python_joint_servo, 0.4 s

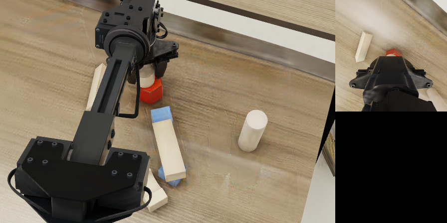R joints 10 32 -11 2 67 -26, 406 68 67, 1 1 -100, 55 -83 0, 29. Camera 65 -82 750, 39 13 -91, 32 -95 0
arm.servo_j([0.168, 0.559, -0.195, 0.039, 1.177, -0.451])
arm.gripper.move(0.029)

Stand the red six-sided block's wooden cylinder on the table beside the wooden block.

arm.servo_j([0.161, 0.533, -0.223, 0.037, 1.231, -0.462])
arm.gripper.move(0.000)
